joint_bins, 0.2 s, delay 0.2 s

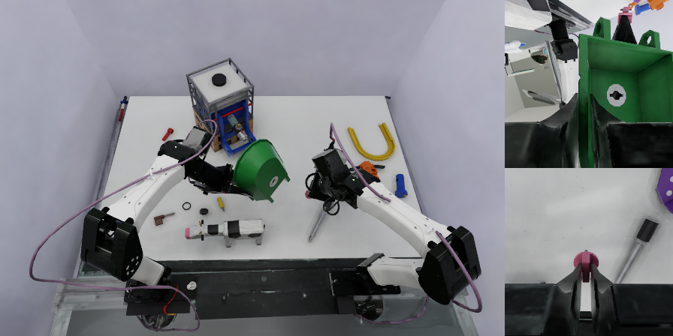R joints 31 73 52 -38 10 45, 256 -159 125, 54 10 -84, -21 -95 -25, 8. L joints -26 85 71 -59 47 -97, 210 47 228, -13 -75 -65, 92 -34 20, 9. Camera -169 60 981, 52 -3 -86, -3 -100 2

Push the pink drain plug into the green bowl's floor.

146 104 118 137 142 136 0 128 128 128 128 128 128 0
